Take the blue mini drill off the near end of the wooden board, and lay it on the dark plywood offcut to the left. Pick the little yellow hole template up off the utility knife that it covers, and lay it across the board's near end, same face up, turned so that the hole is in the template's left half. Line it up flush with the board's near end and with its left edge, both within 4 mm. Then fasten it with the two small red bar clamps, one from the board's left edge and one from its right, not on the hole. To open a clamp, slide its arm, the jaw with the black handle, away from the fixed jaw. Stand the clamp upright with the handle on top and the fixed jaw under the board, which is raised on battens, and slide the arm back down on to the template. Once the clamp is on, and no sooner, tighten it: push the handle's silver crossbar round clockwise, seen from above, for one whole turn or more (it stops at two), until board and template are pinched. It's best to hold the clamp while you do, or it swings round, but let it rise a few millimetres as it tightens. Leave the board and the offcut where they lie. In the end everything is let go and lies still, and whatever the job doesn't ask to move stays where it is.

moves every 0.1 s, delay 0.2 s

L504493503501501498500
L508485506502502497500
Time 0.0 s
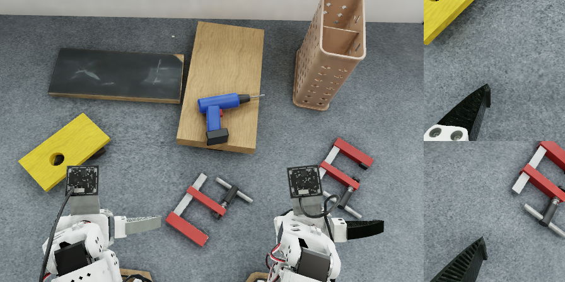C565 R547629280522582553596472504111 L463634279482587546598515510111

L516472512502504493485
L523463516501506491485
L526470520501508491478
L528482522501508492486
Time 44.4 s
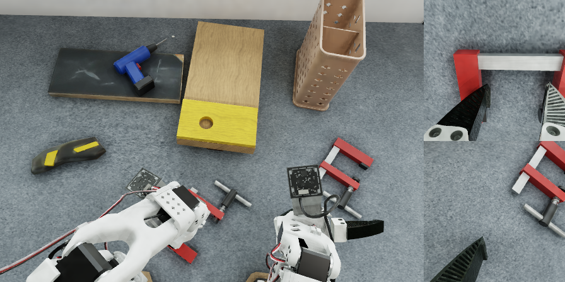C565 R547629280522582553596472504111 L498640274498600496557504582044

L499499500499499501496
L501497502500498500500
L501490503497497503495
L499484503494497506500
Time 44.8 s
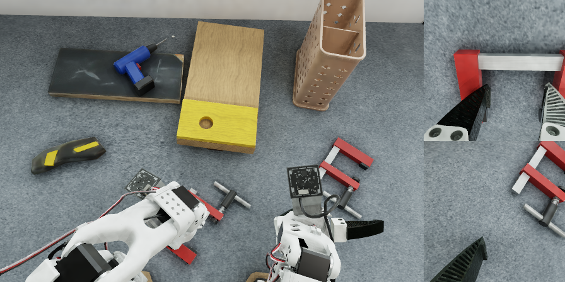C565 R547629280522582553596472504111 L497640274497600495557506582043

L497486506493488508495
L494492505492479510500
L492496506493473512495
L491499506494471512500
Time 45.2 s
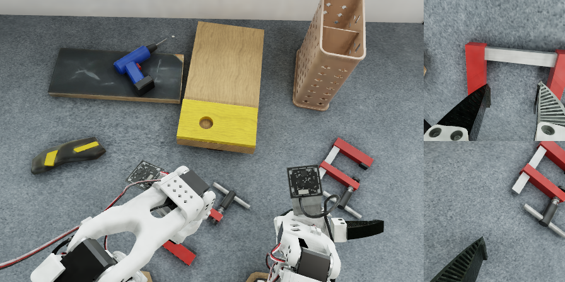C565 R547629280522582553596472504111 L497635274490599488552516584038

L491500506494471513495
L490500506494471514500
L492500505496471514495
L493500504498471514500
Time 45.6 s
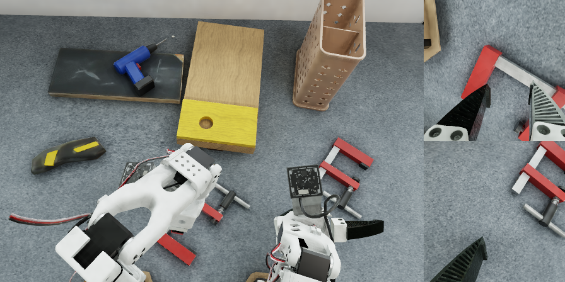C565 R547629280522582553596472504111 L494634276479593471506531595032

L495501504499471515500
L496501503500471516500
L498501502503472516500
L499502502504473516500
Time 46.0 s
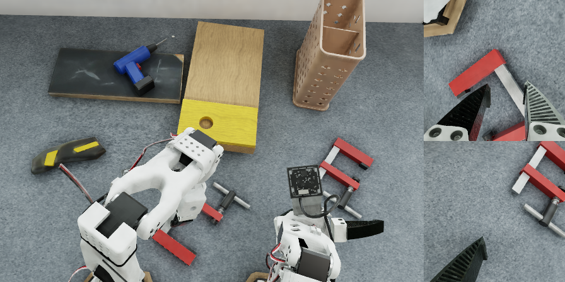C565 R547629280522582553596472504111 L492634277474588459460529587028

L499502501504475515500
L500502500505476515500
L500501500503483511500
L499501501501490507500
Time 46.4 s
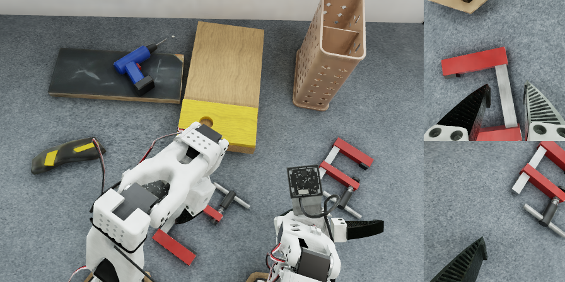C565 R547629280522582553596472504111 L492634278472585455426510566028

L499501501500494504500
hold
hold
hold
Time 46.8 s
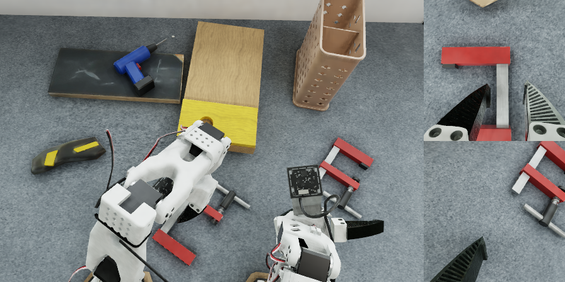C565 R547629280522582553596472504111 L492635278470583453417502556028

L499502500
L499504500499499501500
L499508500497499503500
L499510500495499503500
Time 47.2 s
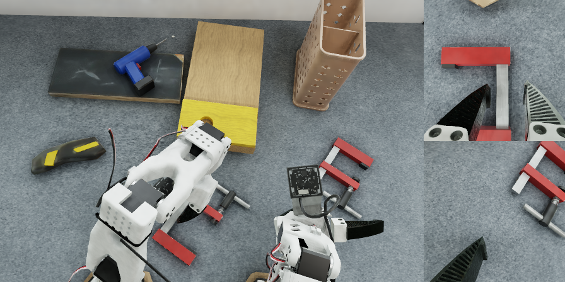C565 R547629280522582553596472504111 L492635278470582452417502556028

L498511500495499503500
L498510500495498503500
L498506500497498502500
L498502501
